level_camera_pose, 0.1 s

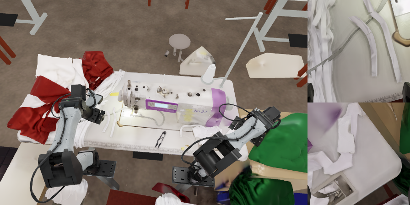R 455 814 348, 20 95 25, 77 1 -64, 98. L -284 824 442, 9 94 34, 94 3 -35, 89. Camera 964, 2 84 54, 100 -2 0
R614704337520595525577501436098 L429706360509594534594503465089

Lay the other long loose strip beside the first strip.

L428702356513594530592500461098
